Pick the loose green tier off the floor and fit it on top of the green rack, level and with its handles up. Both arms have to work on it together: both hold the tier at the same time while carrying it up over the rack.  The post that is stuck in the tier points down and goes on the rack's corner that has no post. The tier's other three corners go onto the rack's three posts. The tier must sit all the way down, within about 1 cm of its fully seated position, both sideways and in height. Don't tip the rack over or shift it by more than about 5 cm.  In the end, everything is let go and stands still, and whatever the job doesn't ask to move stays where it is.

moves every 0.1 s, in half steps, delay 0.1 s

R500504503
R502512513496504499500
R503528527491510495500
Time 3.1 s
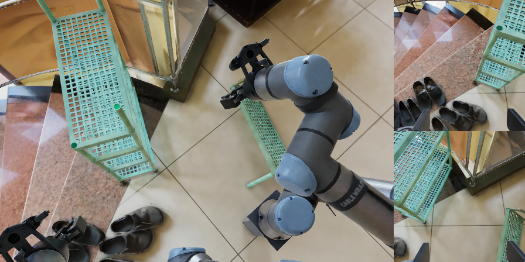C570 R524680348468587537576500565088 L415681253468587537577501564088

R506548548485516492500
R513570570478524491500
R524592591471532490500
R538618611465538491500
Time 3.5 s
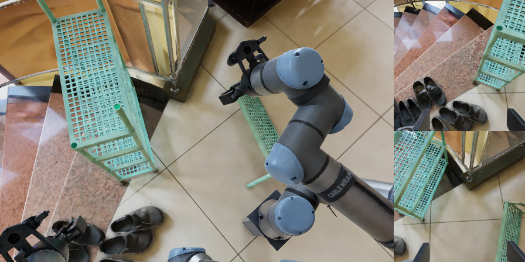C570 R525686354474591533581502559088 L415681253468587537577501564088

R559644630460546491500
R584670644453552493500
R614694652447558496500
R598656619457548500500
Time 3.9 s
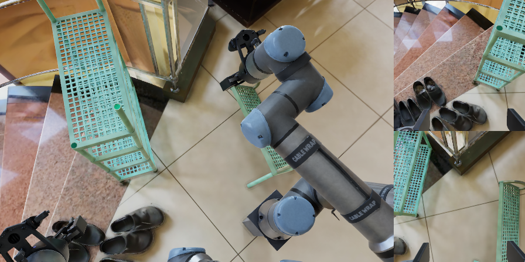C570 R533704370483596521591507542088 L415681253468587537577501564088

R623674617455552503500
R653696614451558507500
R629660587461546505500
R663690585455556511500
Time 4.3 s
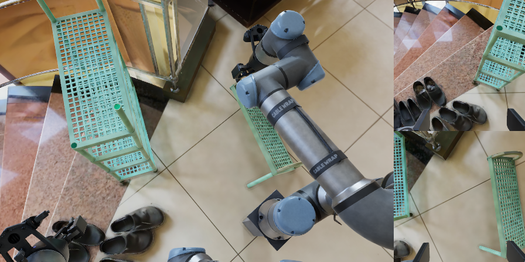C570 R545723382485599507597513522088 L415681253468587537577501564088

R696716574451562516500
R663676554460552515500
R697708540456560520500
R649654522467546516500
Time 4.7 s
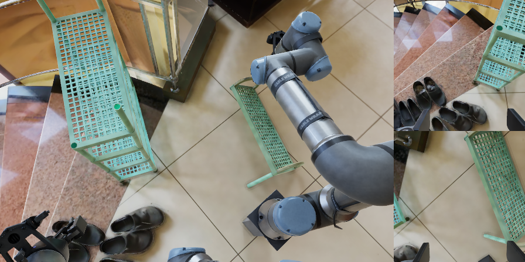C570 R568749392479597491598521492088 L415681253468587537577501564088

R683688507465556522500
R639644500474542517500
R677682480468556525500
R705716452464566532500
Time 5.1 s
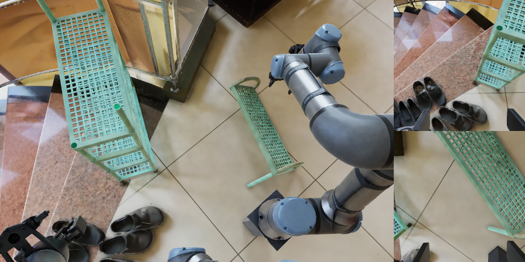C570 R588769393468593483592526469088 L415681253468587537577501564088

R670680455471556527500
R690706427468566533500
R636652439477548525500
R653678411475558531500
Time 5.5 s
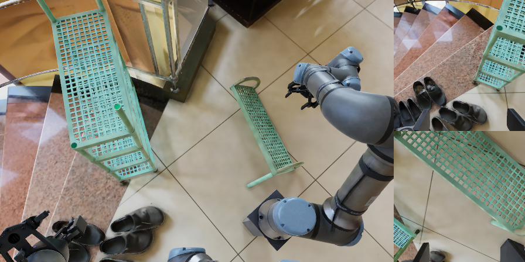C570 R607790388454587481579530446088 L415681253468587537577501564088

R658698381474566536500
R627662399479556530500
R628678373480562535500
R619684357481566537500
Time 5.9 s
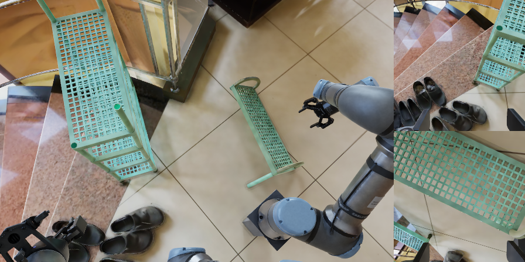C570 R625811376439578486559532426088 L415681253468587537577501564088

R589646384485554529500
R582652367486558531500
R568648363488558532500
R559650355489560533500
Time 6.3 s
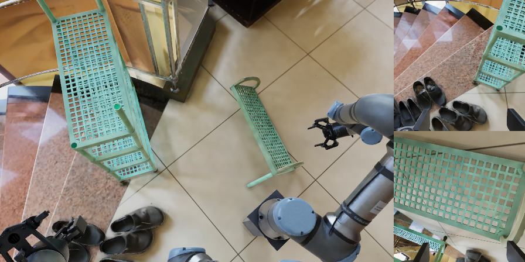C570 R639832359426567499532533411088 L415681253468587537577501564088

R548642355491558532500
R533626369493552529500
R520602392494544524500
R511574421497532519500
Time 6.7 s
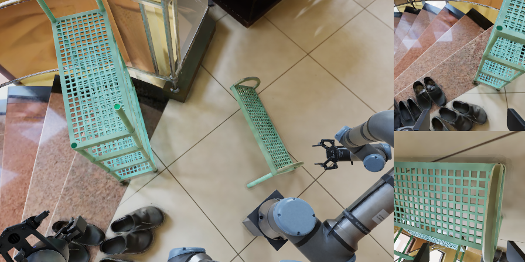C570 R644849343419557514506532405088 L415681253468587537577501564088

R507546450498520511500
R504526471499512507500
R502514486500506503500
R501508493
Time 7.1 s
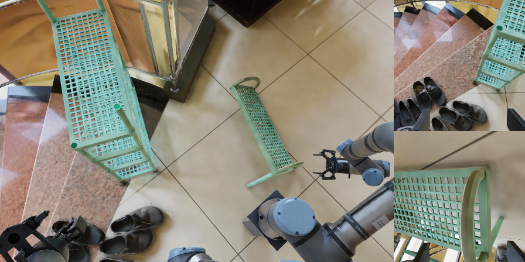C570 R645854337418554520497531405088 L415681253468587537577501564088

R500504497
hold
hold
hold
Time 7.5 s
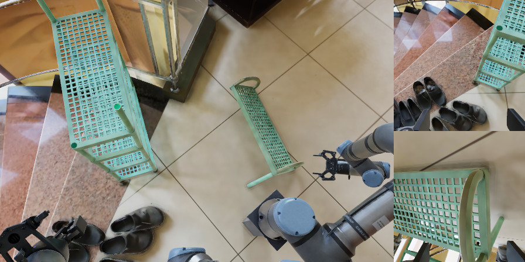C570 R645854337418554521496531405088 L415681253468587537577501564088

hold
R489508501
R480516504
R471522506
R465524509
R464524511
R465524509
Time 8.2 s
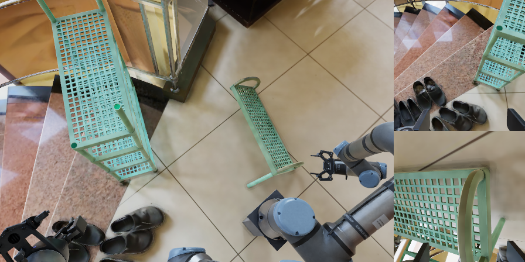C570 R642856337418554522495531405088 L415681253468587537577501564088

R468522509
R469520508
R472518507
R475516507
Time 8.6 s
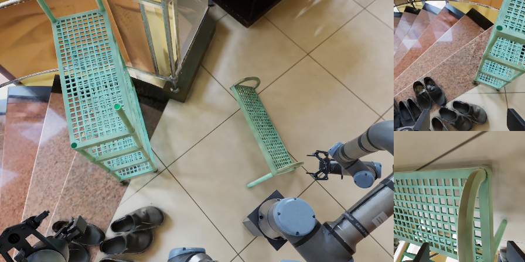C570 R638859338418554522495531405088 L415681253468587537577501564088

R478514507499500501469
R481512507499500501469
R482512505499500501469
R483510504
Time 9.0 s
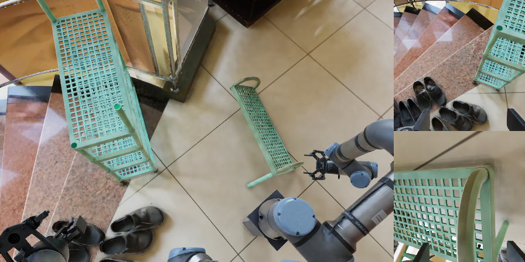C570 R636861339418553522495531405081 L415681253468587537577501564088

R485510505499500499482
R486510504
R486508504
R488508505
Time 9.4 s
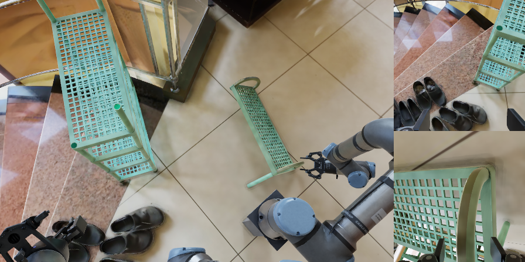C570 R634862339418554521495531405056 L415681253468587537577501564088

R489506504
R489506504
R492506503
R492506503
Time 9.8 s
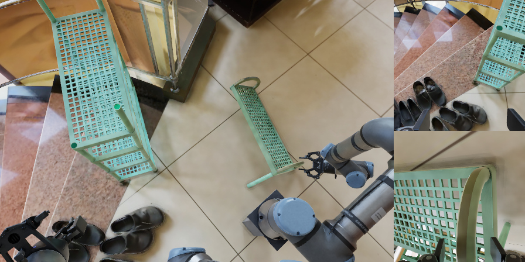C570 R633863339419554521495530405056 L415681253468587537577501564088

R492506503
R492504503
R492504503
R493504502
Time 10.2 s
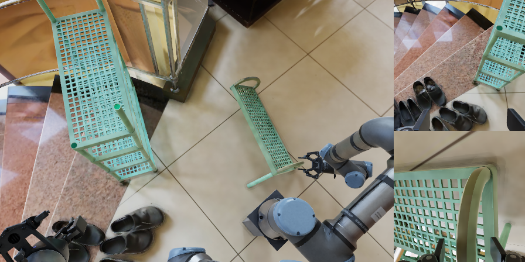C570 R632864340419554521495530405056 L415681253468587537577501564088

R493504502
R493504502
R492506503
R492504503
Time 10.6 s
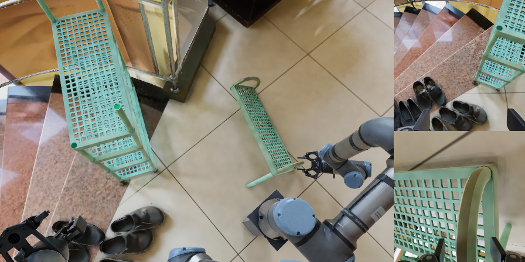C570 R631864340419554521495530405056 L415681253468587537577501564088

R493504502500500500460
R496502502500500500460
R497502500500500500460
hold
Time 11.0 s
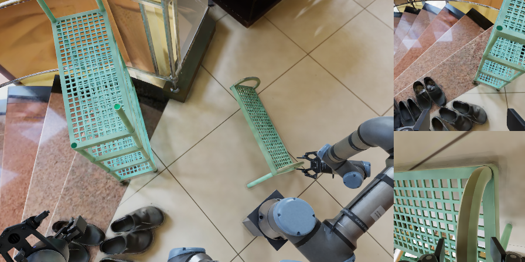C570 R630864340419554521495531405050 L415681253468587537577501564088

R499500501500500500460
R499500501500500500471
R499500501500500500483
R499500501500500500483
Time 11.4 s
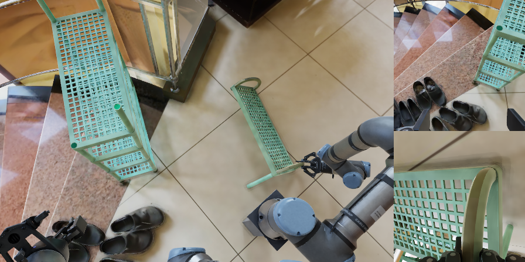C570 R630865340419554522495531405017 L415681253468587537577501564088

R499500501500500500483
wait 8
R493492499497502500490
R486482501
R483478501496504499490
R476478503497506497490
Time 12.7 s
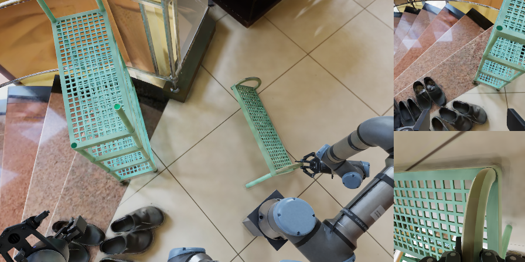C570 R629864340419554521494530405017 L415681253468587537577501564088

R470482503499506499490
R466486502499508499490
R465490501499508499490
R466492502499508499490
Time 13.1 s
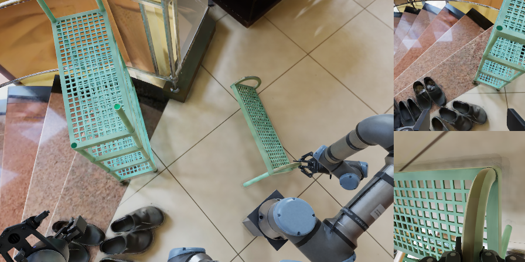C570 R625862340419555523492528404017 L415681253468587537577501564088

R469492502500508500490
R475494502
R476496500
R477498499500504500490
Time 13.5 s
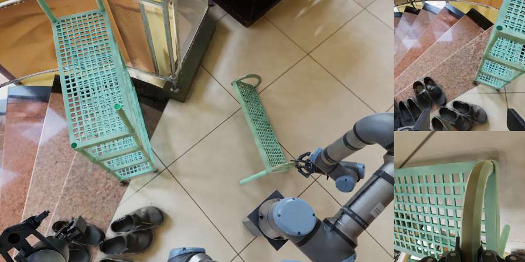C570 R621861340420555525489528405017 L415681253468587537577501564088

R479500500
R480500498500504500490
R482500500
R482500500500504500490
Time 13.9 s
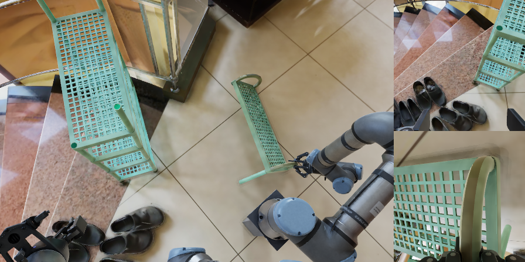C570 R619861340421555526488528405017 L415681253468587537577501564088

R484500500
R484500500500504500490
R487500499
R487500499
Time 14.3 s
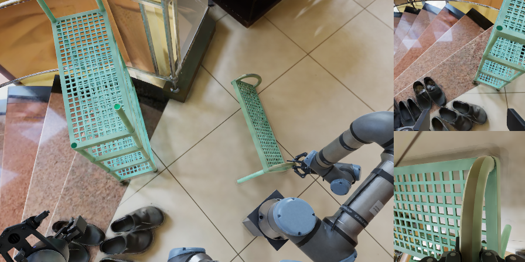C570 R617861340421555527487528405017 L415681253468587537577501564088

R490500499
R490500499500504500490
R490500499
R492500501
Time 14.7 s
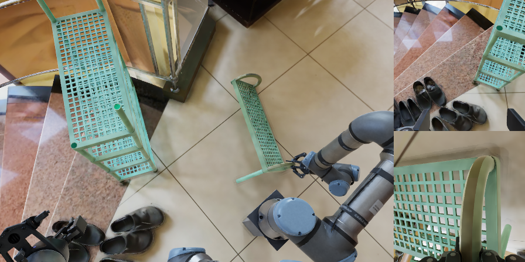C570 R616861340421555528486528405017 L415681253468587537577501564088

R492500501
R492500501
R492500501
R492500501
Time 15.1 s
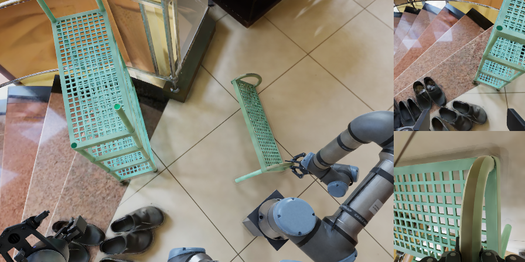C570 R615861340422555529485528405017 L415681253468587537577501564088

R490500499500502500490
R490500499
R493500499
R494500500
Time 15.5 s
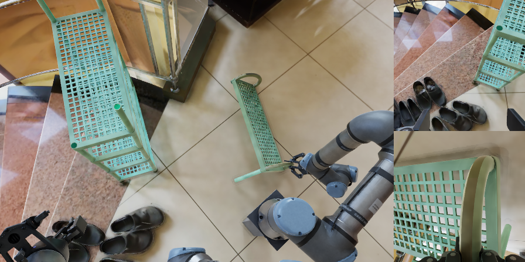C570 R614861340422555530484528405017 L415681253468587537577501564088

hold
hold
hold
hold
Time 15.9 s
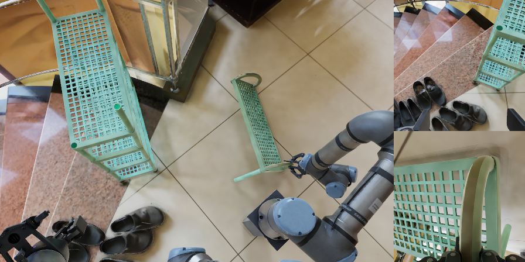C570 R613861340422555530484528405017 L415681253468587537577501564088

L498514511503502497500
L496554544505508488500
L504618595508516475500
L528696653512524460500
L530676636511522464500
L579734671510528453500
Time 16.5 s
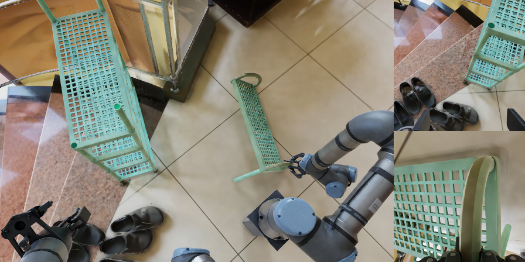C570 R613861340422555530484528405017 L415693262478588541580492559088

L570682629506522463500
L636740655503528452500
L616688616500520460500
L695746630497528449500
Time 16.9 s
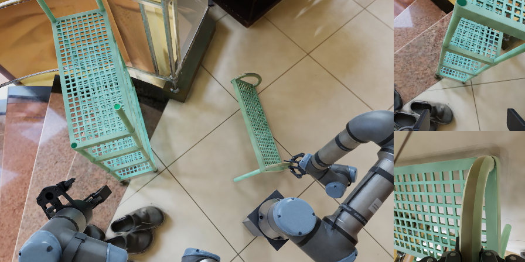C570 R613861340422555530484528405017 L426722283501589546583474549088

L663690593495520461500
L629642566497516470500
L698682557489520461500
L658640538492516469500
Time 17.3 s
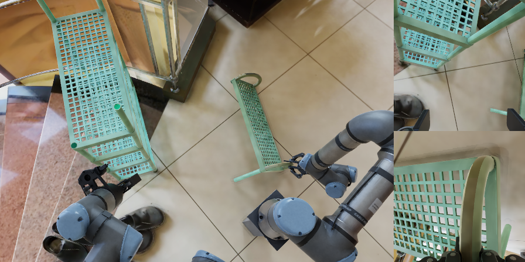C570 R613861340422555530484528405017 L443742293518588544582462543088

L744692526485522457500
L699650513487518467500
L758676485479522460500
L700630479484518470500
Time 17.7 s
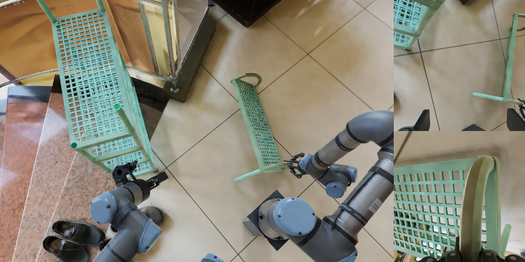C570 R613861340422555530484528405017 L467762298534586537579452539088

L732640452479520466500
L673600455484514475500
L678596441481514476500
L647576443485512481500
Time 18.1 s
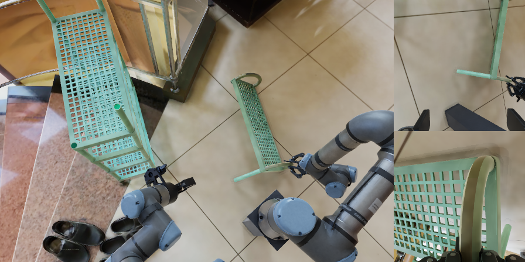C570 R613861340422555530484528405017 L492778294548583528575445537088

L606554455488508487500
L570534469492506491500
L537518482496504496500
L519510490
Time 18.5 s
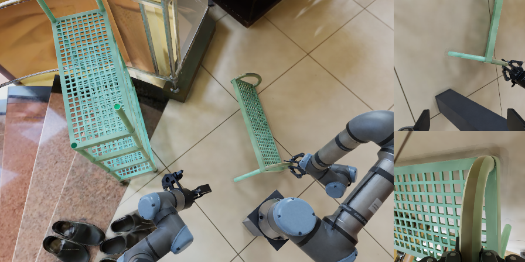C570 R613861340422555530484528405017 L506785288554581522573442537088

L510506495
L505504497
L503502497
L500502506
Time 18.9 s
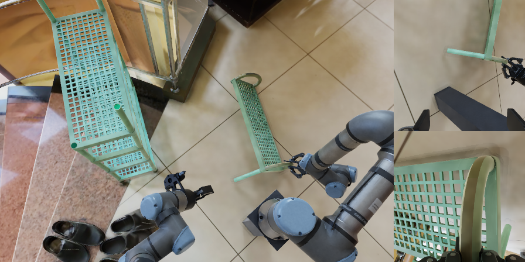C570 R613861340422555530484528405017 L508786288555581521573442536088

L495506527500500503500
L487514560503498505500
L481524606505498510500
L482538650509498514500
L493556692512498516500
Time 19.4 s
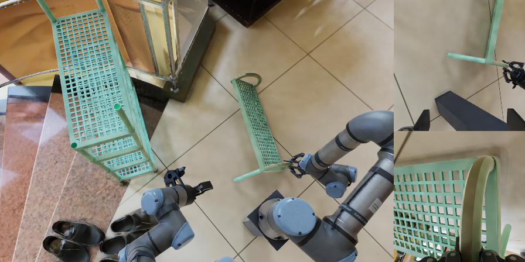C570 R613861340422555530484528405017 L507787294553582522574443536088

L514576726517496517500
L544598749521496516500
L545582697518496513500
L575600702522496509500
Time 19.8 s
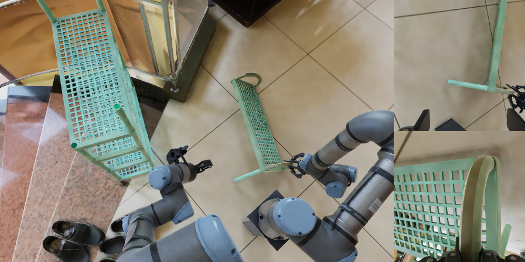C570 R613861340422555530484528405017 L507795319547584527577446534088

L609620700524494506500
L596600657520496504500
L630622658524494500500
L662638646527494497500
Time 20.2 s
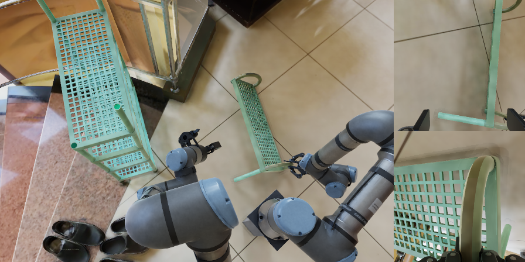C570 R613861340422555530484528405017 L517807342543583536578446531088

L637614610522496496500
L665630597524496491500
L683640574523496489500
L703650554526498486500
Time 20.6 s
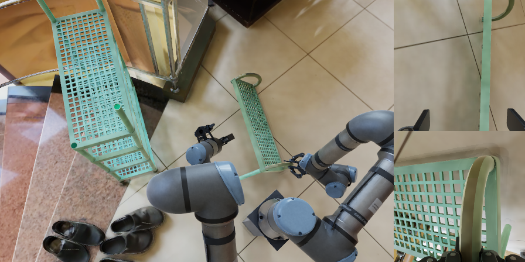C570 R613861340422555530484528405017 L537824359544577546576441526088

L664620532519498487500
L661616511520498486500
L646604495518500486500
L631594485516500485500
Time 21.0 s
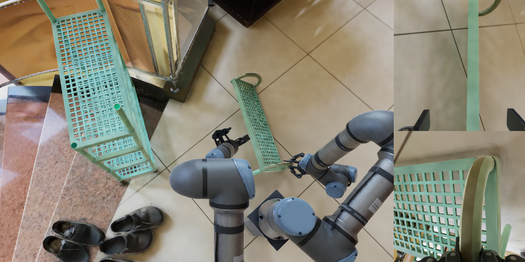C570 R613861340422555530484528405017 L556838363547571552573435522088

L604576482512500487500
L570552484508500491500
L542532489504500496500
L522516493
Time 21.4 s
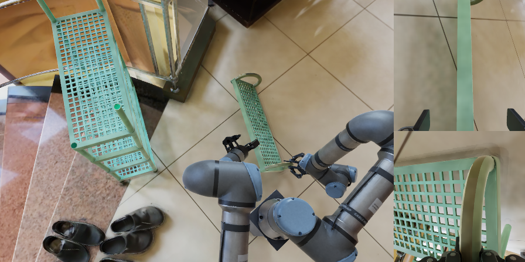C570 R613861340422555530484528405017 L569847361551566556570430518088

L511508496
L507504498
L503504500
hold
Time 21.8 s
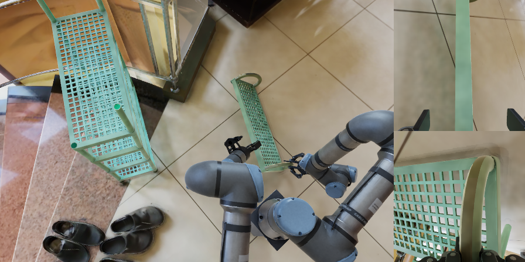C570 R613861340422555530484528405017 L571848361551565556569430517088

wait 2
L506510505
L512516511
L517522517
L518526519
L520526520
L518524519
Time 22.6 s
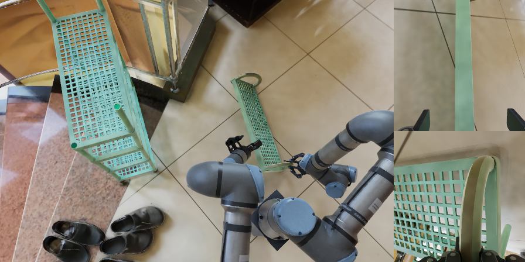C570 R613861340422555530484528405017 L573851363551565556569430517088

L517522517
L515520516
L514518515
L512516511
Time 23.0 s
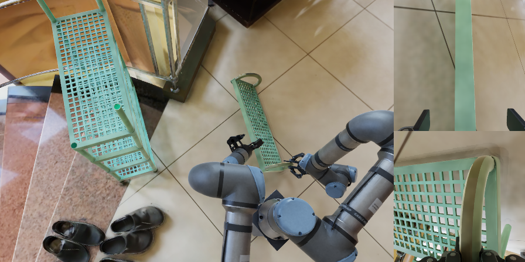C570 R613861340422555530484528405017 L575853365551565556569430517088

L510514509501500499469
L509514508501500499469
L509512508500500500469
L509510508
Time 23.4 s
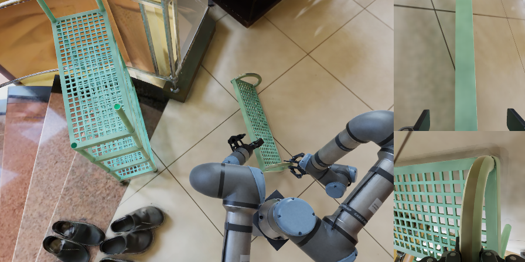C570 R613861340422555530484528405017 L576855366552565556569430517083

L507510507500500500479
L507510507500500500494
L506510505
L506508505
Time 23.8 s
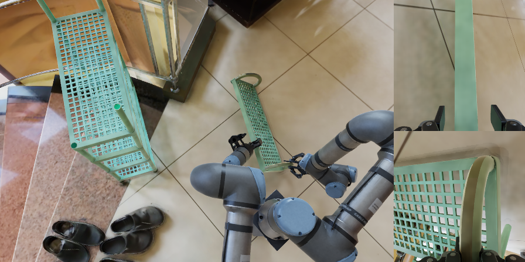C570 R613861340422555530484528405017 L577856367552564556569430517057

L504508504
L504508504
L504508504
L504506504
